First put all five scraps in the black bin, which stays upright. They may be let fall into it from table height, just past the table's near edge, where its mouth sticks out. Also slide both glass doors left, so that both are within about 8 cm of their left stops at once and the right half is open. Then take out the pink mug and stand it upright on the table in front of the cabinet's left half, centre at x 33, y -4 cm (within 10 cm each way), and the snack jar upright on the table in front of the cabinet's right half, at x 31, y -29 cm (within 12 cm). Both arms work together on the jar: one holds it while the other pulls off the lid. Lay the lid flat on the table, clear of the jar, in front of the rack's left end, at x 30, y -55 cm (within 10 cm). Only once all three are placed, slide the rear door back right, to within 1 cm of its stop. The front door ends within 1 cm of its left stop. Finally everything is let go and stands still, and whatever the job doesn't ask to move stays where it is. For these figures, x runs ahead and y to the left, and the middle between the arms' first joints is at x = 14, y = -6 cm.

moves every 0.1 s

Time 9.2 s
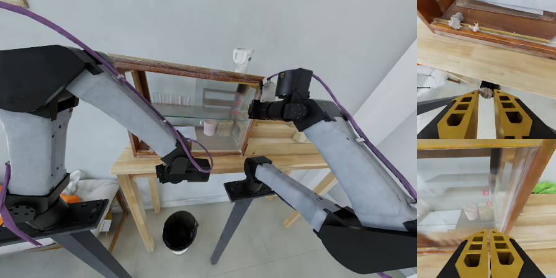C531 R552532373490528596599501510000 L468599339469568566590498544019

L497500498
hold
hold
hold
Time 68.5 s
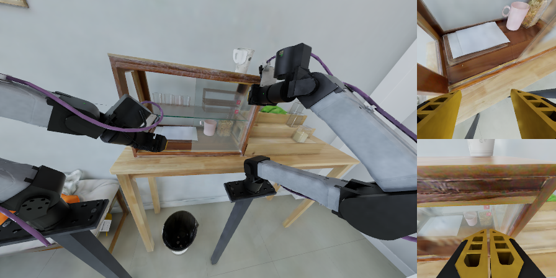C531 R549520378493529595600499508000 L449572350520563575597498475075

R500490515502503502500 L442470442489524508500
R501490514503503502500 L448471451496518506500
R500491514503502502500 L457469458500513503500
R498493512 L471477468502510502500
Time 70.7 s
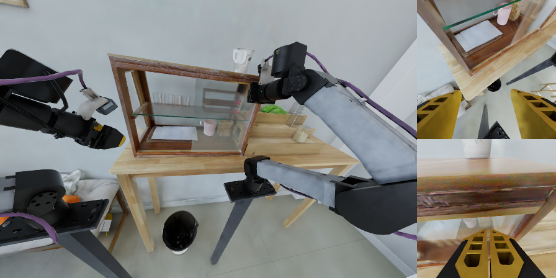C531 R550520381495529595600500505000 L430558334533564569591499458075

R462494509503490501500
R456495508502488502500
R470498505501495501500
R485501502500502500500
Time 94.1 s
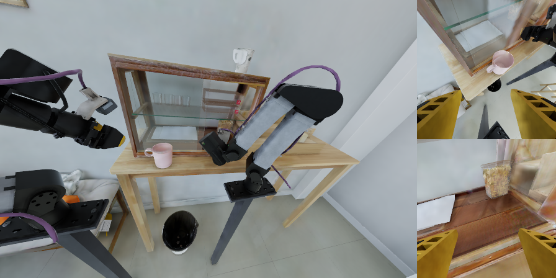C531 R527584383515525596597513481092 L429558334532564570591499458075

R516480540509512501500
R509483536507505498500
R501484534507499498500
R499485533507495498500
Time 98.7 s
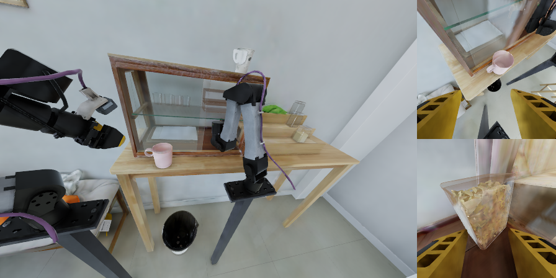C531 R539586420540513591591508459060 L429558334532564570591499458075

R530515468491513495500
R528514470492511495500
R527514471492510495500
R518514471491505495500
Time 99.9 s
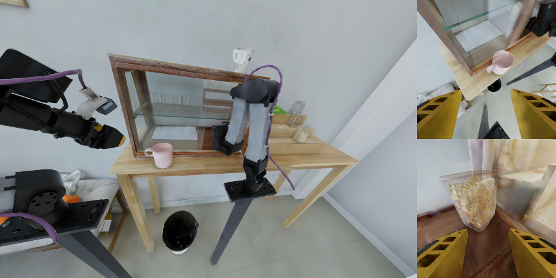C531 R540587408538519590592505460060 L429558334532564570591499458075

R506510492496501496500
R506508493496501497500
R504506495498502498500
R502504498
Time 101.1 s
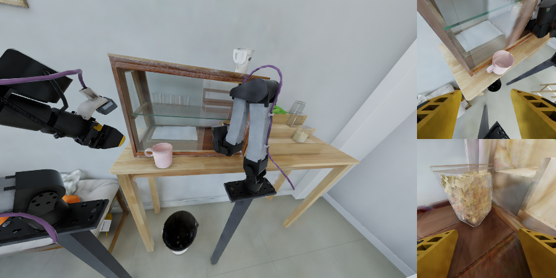C531 R542588405540521589591501459092 L429558334532564570591499458075

R499501500
R499501500
hold
R497493506504500500500
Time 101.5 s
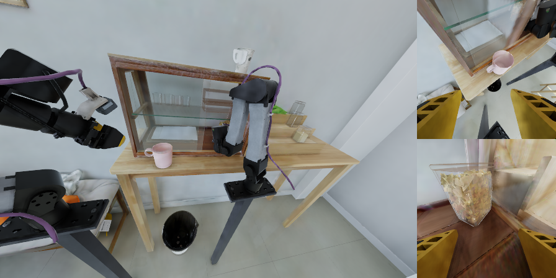C531 R542589405540521589591501459092 L429558334532564570591499458075

R493485512507501500500
R489488519507501499500
R485491525506501498500
R485496528504502498500
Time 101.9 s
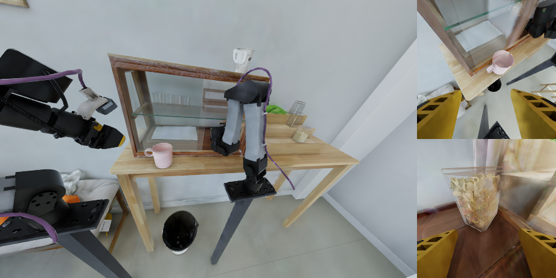C531 R538588410539517590592501460092 L429558334532564570591499458075

R488498528503502498500
R494498527503504499500
R499499524503506499500
R506498521503511499500
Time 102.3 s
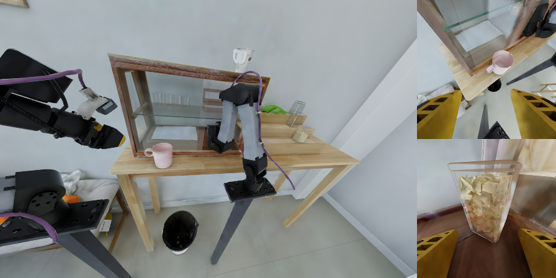C531 R536589417542515590591500458092 L429558334532564570591499458075

R512496518504516499500
R511495514503517499500
R508498509501517498500
R504501505499512497500
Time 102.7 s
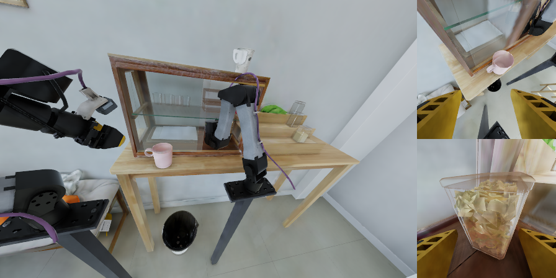C531 R537587422552511584585504447092 L429558334532564570591499458075

R502504503498509497500
R502505500497506497500
R502505500498504498500
R501503500498503498500
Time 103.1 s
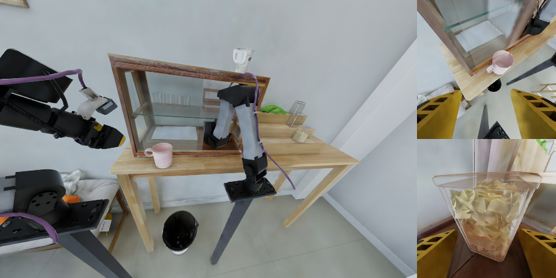C531 R537588423558511581581502442092 L429558334532564570591499458075

R500503501499502498500
R500502501
R500502501
hold
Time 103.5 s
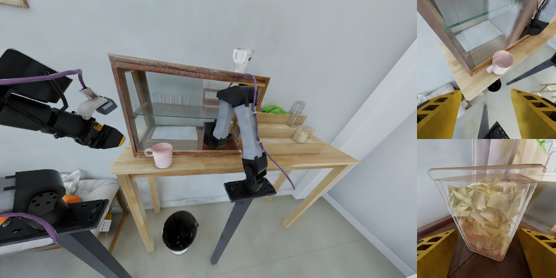C531 R538588423559510580581502441092 L429558334532564570591499458075

hold
hold
hold
hold
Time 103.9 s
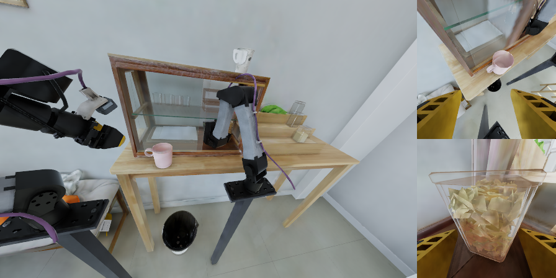C531 R538588423559510580580502440092 L429558334532564570591499458075

hold
hold
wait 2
R499500500499500500492
R499500500499500500492
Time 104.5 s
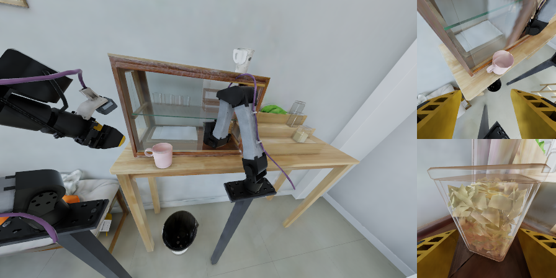C531 R538589423560511580580500440087 L429558334532564570591499458075

R499499500500500501484
R500498500501500501484
R499497501502500502484
R500497501502500502484
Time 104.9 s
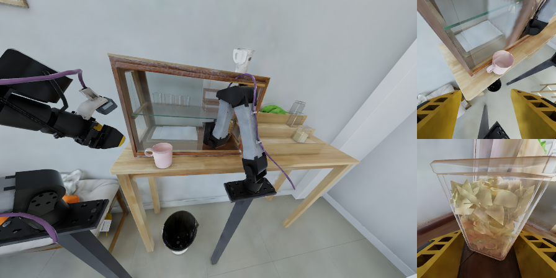C531 R537589423559511580580498440068 L429558334532564570591499458075

R501497501502501502484
R501497501502501502492
R501497501502501502492
R501497501501500501492
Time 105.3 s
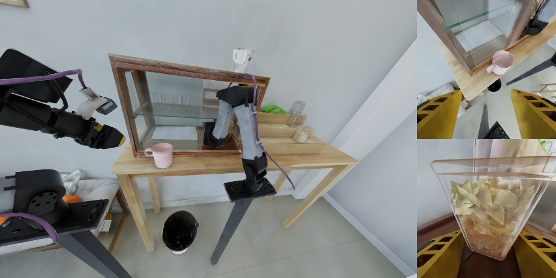C531 R537589423559511580580499440068 L429558334532564570591499458075

R500497501
R500497500
R499497500
R500497500
R500497500
R500497500
R500497500
R500498500
R500498500
R499498500
R499498500
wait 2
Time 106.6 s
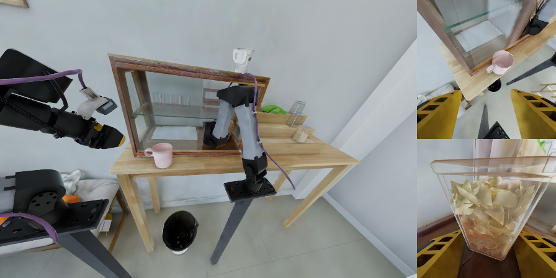C531 R537588423559511580580500440068 L429558334532564570591499458075

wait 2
R496494500500495499490
R491487501501489498490
R497488491500488497490
R503490483499488497490
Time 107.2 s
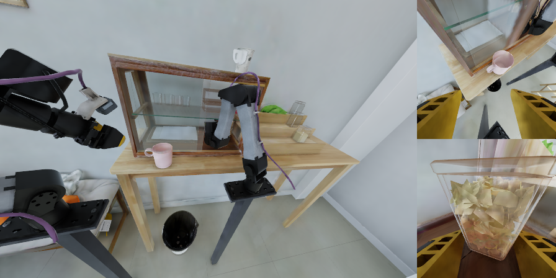C531 R537588421553512584585496447068 L429558334532564570591499458075

R504492472499490499490
R502492466500491501490
R498491462501493502490
R495491461502493503490
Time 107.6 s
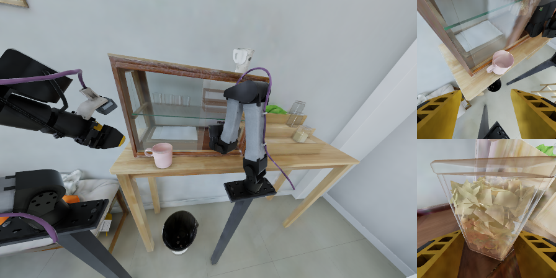C531 R538586409544515589590493457068 L429558334532564570591499458075

R490492460501493503490
R490496457499494501490
R490499459497493500490
R491502461496493498490
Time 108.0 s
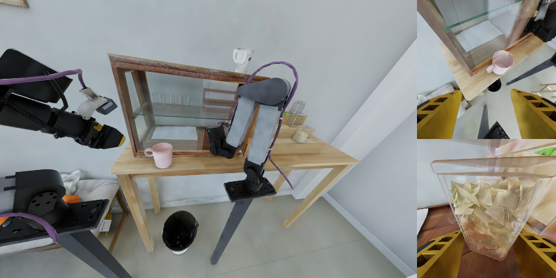C531 R532582396529516594596498471068 L429558334532564570591499458075

R494505464495493496490
R495506466495493495490
R498507468495493494490
R500507469495493494490
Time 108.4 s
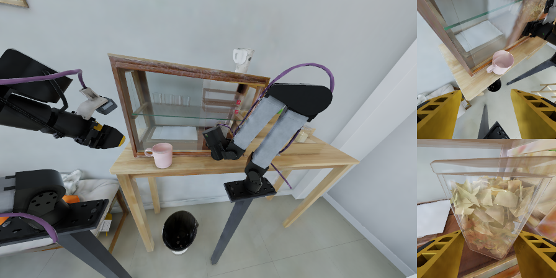C531 R525581386514520597599502485068 L429558334532564570591499458075

R502507469496492494490
R503506469497492495490
R504504468499491497490
R505501467500491499490
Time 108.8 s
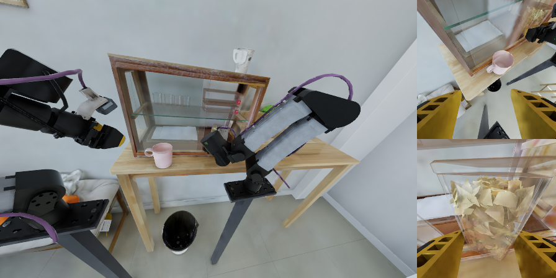C531 R521581376496525597600507502068 L429558334532564570591499458075

R505499466502490503490
R504497467504489506490
R504495470505489510490
R504493473507489512490
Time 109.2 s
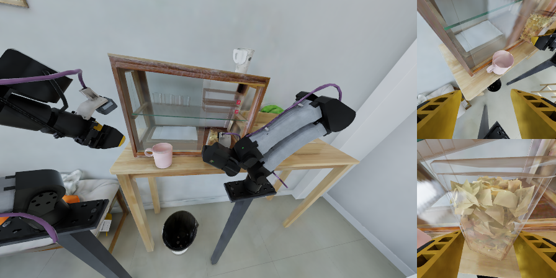C531 R517582363473527593596520522068 L429558334532564570591499458075

R498495475507489513490
R491497475507489513490
R485499479509491505490
R480500483512493498490
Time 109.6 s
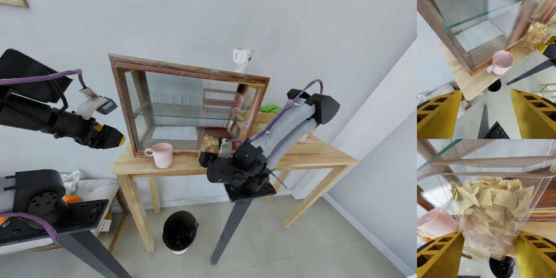C531 R512583353456524586588530537068 L429558334532564570591499458075

R480500490514497496490
R480498493515499496490
R483498497515502496490
R486497499515503497490
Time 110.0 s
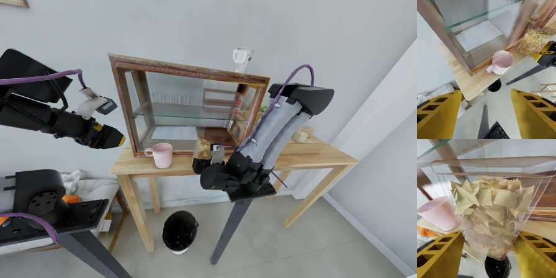C531 R505587350453521586588521543068 L429558334532564570591499458075

R488497502514504498490
R489497502512505500490
R495500506512505498490
R500503508512506496490
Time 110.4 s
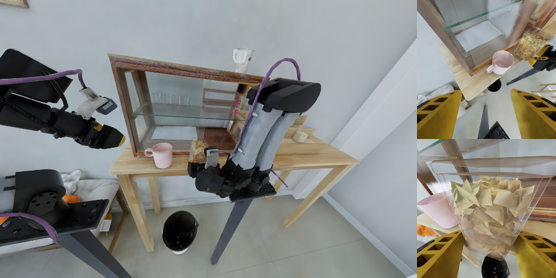C531 R501590349453517587588515545068 L429558334532564570591499458075

R504505509512506494490
R508505509511506493490
R510504509510505493490
R511503510510505493490
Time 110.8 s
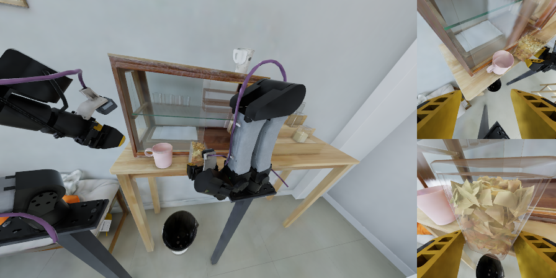C531 R501592350454515587589509545068 L429558334532564570591499458075

R511501509509505494490
R511500508508505495490
R510499507507505495490
R510499507507505495490
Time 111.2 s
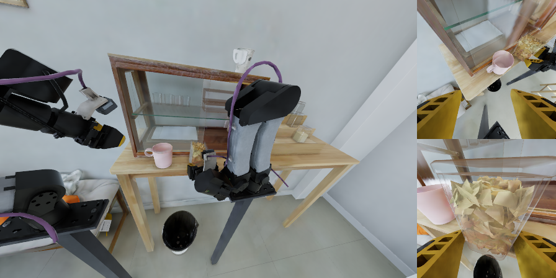C531 R501593350455514588589507545068 L429558334532564570591499458075

R510499507507505495490
R508499507506504496490
R507498506505504498490
R505499504505503498490
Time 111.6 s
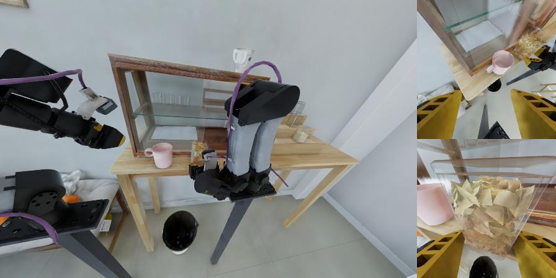C531 R502593352457513589590504543068 L429558334532564570591499458075

R504499502504502499490
R502499501
hold
hold
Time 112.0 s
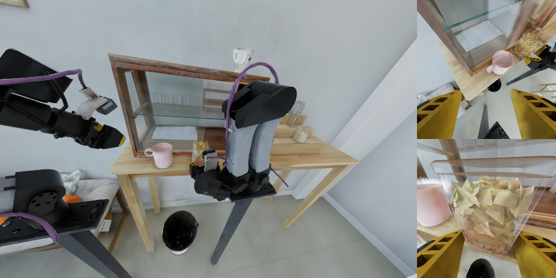C531 R503592352459510591591501541068 L429558334532564570591499458075

hold
hold
hold
hold
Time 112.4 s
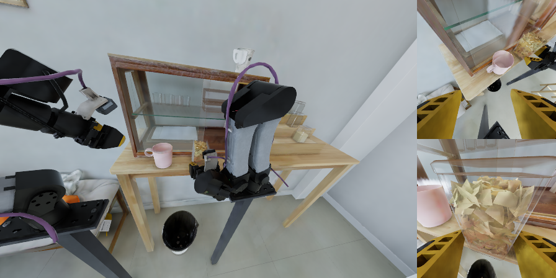C531 R503592352459510591591502541068 L429558334532564570591499458075

R501502500499499499526 L500500500500500500518
R500502500499499499526 L500500500500500500518
R500502500499499499518 L500500500500500500510
R499503499
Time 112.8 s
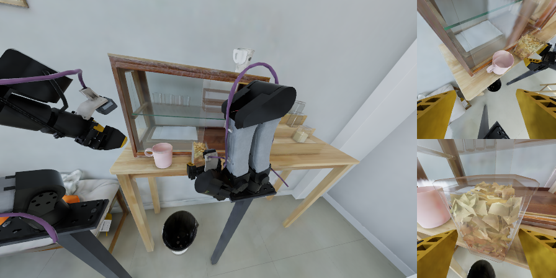C531 R504592352459509591591502541092 L429558334532564570591499458092

R499503499
R499503499
R500502499
R501500499
R501497499498500499500
R500493500497501500500
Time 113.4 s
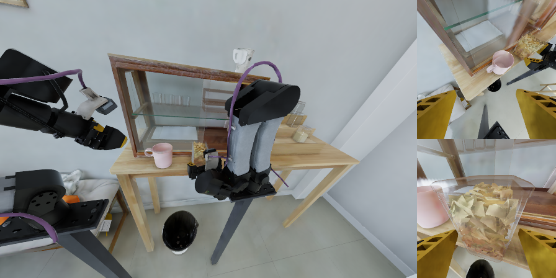C531 R504591353460510591592502540092 L429558334532564570591499458092

R499490501496502501500
R498489501495503499500
R499489502495503497500
R501488504495504496500
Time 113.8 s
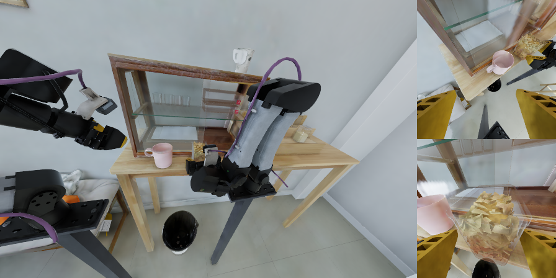C531 R503586352461513591592507538092 L429558334532564570591499458092

R504487505494504494500
R505486504492504493500
R504483503488505494500
R506482502484506494500
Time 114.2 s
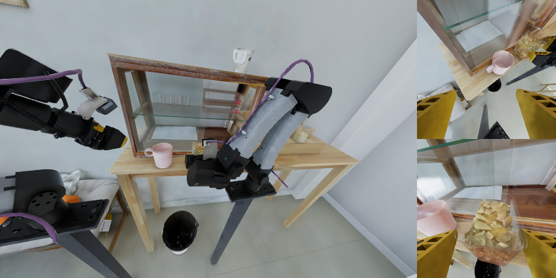C531 R502581353465522591594509534092 L429558334532564570591499458092

R509481502478508494500
R512480500473509493500
R519481498467512490500
R525483495462514486500
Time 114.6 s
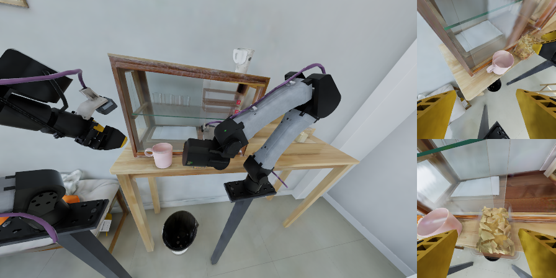C531 R501573353473546584596515522092 L429558334532564570591499458092

R532485494458518483500 L509494509503499499500
R537485492456520482500 L517488518506499499500
R540485493458522484500 L538494525507501503500
R540485492461523486500 L556499530507503507500
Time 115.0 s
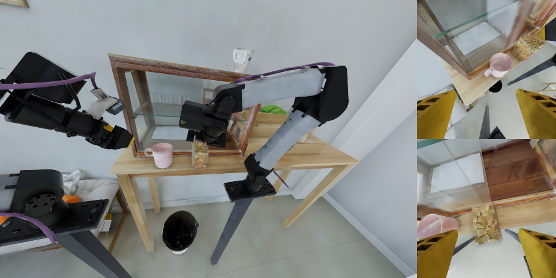C531 R507565354495578563599511495092 L436559337533565569589504454092

R537489492467521488500 L571505528511503510500
R532490491472518490500 L575506527515499510500
R525493492480513492500 L578501522522495506500
R518493493486510495500 L579495520527491501500
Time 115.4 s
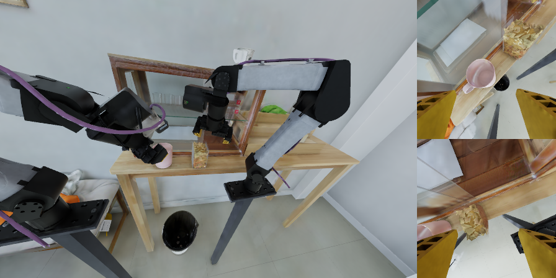C531 R514562355509590542597501476092 L461569341525567570580527446092

R512495493491506496500 L578495516530487494500
R509495494494504497500 L577495512532483487500
R506495495496503498500 L571505509530478476500
R505495496497502498500 L566514506527474467500
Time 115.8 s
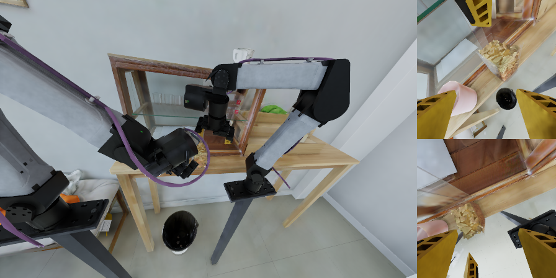C531 R515562354512592538597498474092 L485578342519547586585536461092

R504495497497502499500 L551521506523473462500
R504495497498502499500 L540525507520474459500
R504496498498502499500 L525525509517476464500
R504498498 L516526511515479471500
